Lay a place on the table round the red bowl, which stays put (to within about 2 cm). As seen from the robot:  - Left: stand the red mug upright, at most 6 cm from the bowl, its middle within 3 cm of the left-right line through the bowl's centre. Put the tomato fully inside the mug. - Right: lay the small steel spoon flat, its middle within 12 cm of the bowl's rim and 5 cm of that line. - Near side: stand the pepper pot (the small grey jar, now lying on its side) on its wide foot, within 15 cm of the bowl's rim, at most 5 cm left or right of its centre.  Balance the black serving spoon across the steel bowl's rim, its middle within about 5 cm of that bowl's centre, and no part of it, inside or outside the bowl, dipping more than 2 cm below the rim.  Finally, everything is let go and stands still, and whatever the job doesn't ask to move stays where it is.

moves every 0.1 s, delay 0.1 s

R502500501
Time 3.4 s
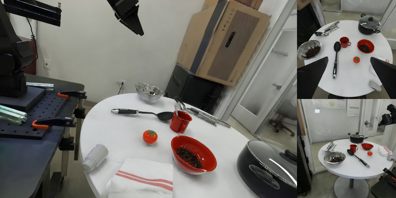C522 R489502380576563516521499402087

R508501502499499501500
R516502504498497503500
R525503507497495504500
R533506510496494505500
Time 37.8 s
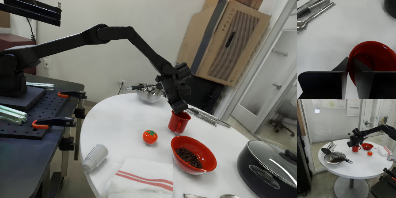C522 R556573405563577508513500401005

R488500475500511500496
R494500488500505500496
R498500498
hold
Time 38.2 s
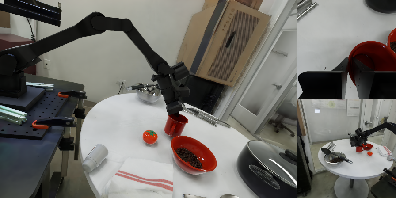C522 R552572397564577499499500400005

hold
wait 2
R500502499
R500504500
R499506500
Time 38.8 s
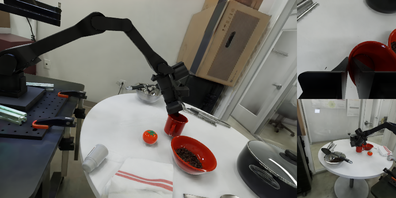C522 R552572397564577499499500400005

R500505500
R500506500
R500505500
R499504500
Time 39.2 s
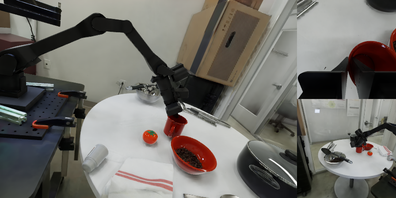C522 R552574397564577499499500400005

R499502500
hold
hold
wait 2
R500500500500500500528
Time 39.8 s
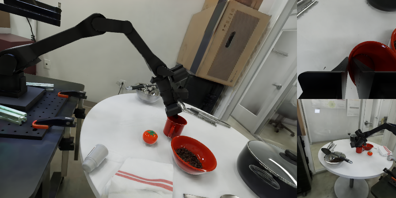C522 R552575397564577499499500400005

R500500500500500500528
R498494500500500500523
R496489499
R496488500
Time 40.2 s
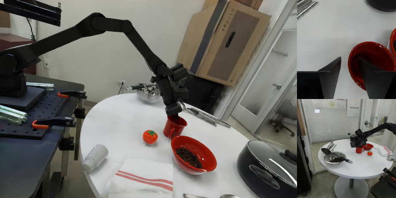C522 R552573397564577499499500400033

R496489499
R496488498
R495486498
R495487497
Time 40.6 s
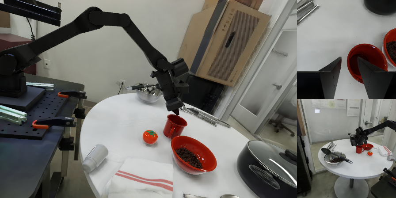C522 R551568396564577499499500400032

R496486497
R496486498
R497490498
R497490498
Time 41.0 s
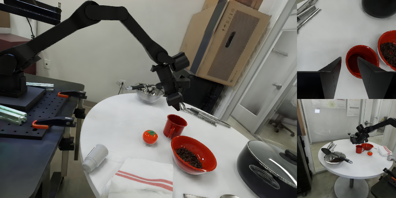C522 R549562396564577499499500400032

R497488497
R497488496
R498493498
R499498499
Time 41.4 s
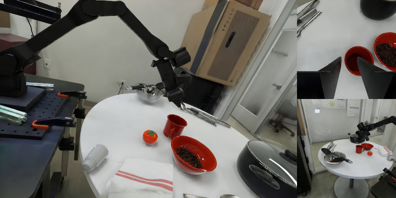C522 R548558395564577499499500400032

hold
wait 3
R495508490499499503500
R479526466498499511500
R458543441497498519500
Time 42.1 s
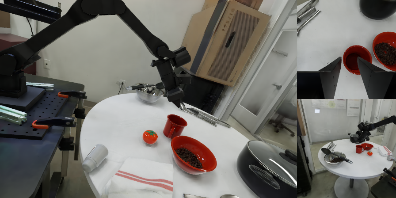C522 R546560392561579499500499400032

R440552431499497524500
R436545442501497522500
R453528464502498515500
R479511486501499506500
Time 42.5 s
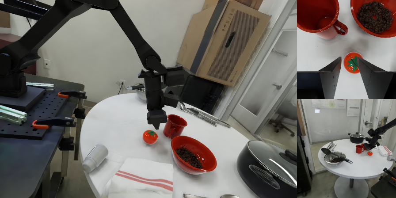C522 R525577368536593500503499400032

R496501498
hold
hold
hold
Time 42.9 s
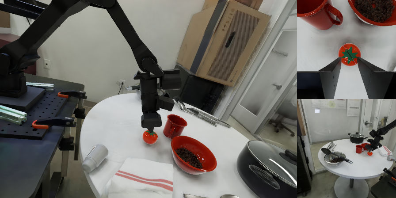C522 R521578366534594501504499400032

hold
R501502500500500500540
R501505500500500500540
R501506500500500500528
R500505500500500500507
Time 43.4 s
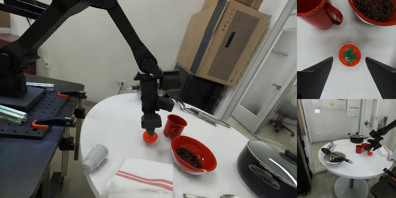C522 R522579366534594501504499400071

R501505500
R501506500
R501506500
R501504500
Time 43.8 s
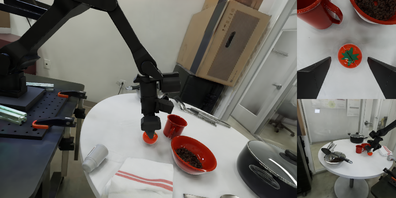C522 R522581366534594501504499400075

R500505501
R500505500
R500506500
R500506500
